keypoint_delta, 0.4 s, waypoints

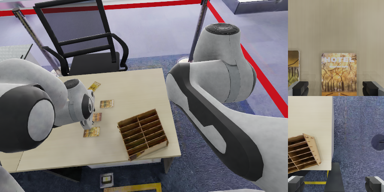R 166 468 317, 2 100 1, 100 -2 9, 78. L -319 748 417, 1 100 1, -9 -1 100, 69. Camera 777, -3 81 59, 100 4 0

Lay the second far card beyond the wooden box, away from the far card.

L499517506500501505500500496
